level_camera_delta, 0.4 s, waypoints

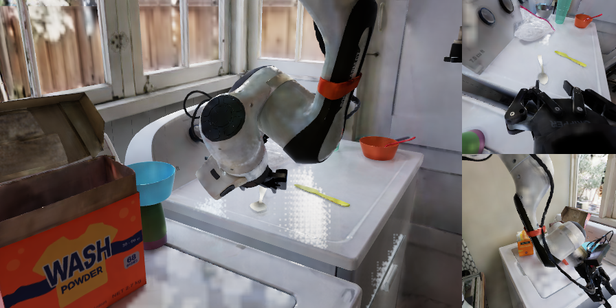R 62 374 813, 22 65 73, 96 -3 -26, 62. Camera 462, 0 34 94, 100 0 0

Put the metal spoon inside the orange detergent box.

R506528506502491502501
